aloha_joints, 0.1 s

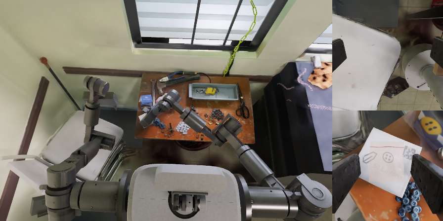R joints 157 -116 -141 -45 44 81 1, 448 190 94, 15 38 -92, 82 -56 -10, 55. L joints -120 -88 104 -109 -12 136 -21, 482 424 149, 2 0 -100, 1 -100 0, 94. Camera 14 54 1251, 39 1 -92, 4 -100 0
[-2.087, -1.537, 1.817, -1.903, -0.205, 2.367, -0.364, 1.00, 2.740, -2.020, -2.458, -0.785, 0.766, 1.420, 0.024, 0.58]

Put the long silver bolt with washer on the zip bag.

[-2.093, -1.536, 1.816, -1.895, -0.206, 2.365, -0.363, 1.00, 2.740, -2.020, -2.458, -0.786, 0.766, 1.420, 0.027, 0.58]
